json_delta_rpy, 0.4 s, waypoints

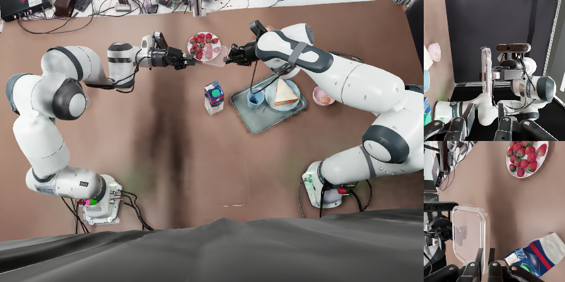R 464 -93 327, 19 72 -66, -17 -64 -75, 10. L 480 56 316, -23 -96 15, 4 15 99, 35. Camera -143 3 1304, 26 -1 -97, -6 -100 -1

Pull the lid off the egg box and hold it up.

{"right": {"position": {"x": -8.8, "y": 2.6, "z": 3.8}, "rotation": {"roll": 0.0, "pitch": 0.0, "yaw": 0.7}, "grip": 0.00}, "left": {"position": {"x": 0.1, "y": 0.0, "z": 0.1}}}
